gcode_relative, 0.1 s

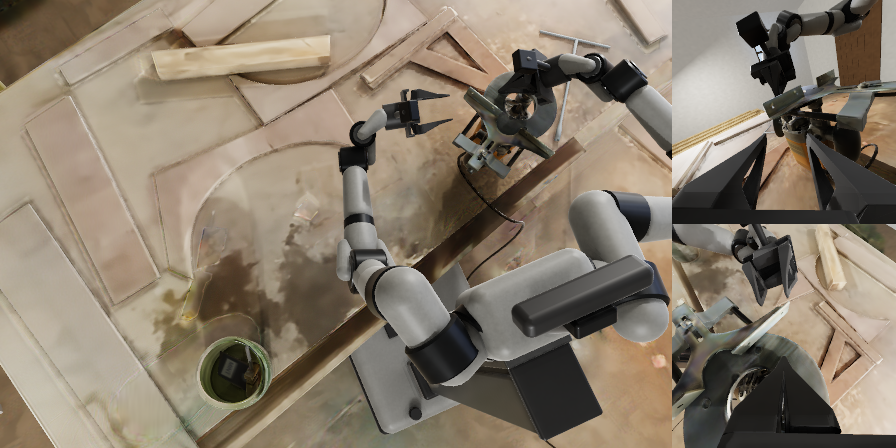R 412 -248 265, 24 66 -71, 94 -34 -1, 0. L 433 -126 235, -26 -96 9, -92 22 -31, 48. Camera 69 322 1410, 18 -10 -98, -40 -92 2

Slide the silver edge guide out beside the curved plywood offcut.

T2 G91 G1 X-5.6 Y5.5 Z7.3 A2.6 B-6.9 C-3.0 S53.9
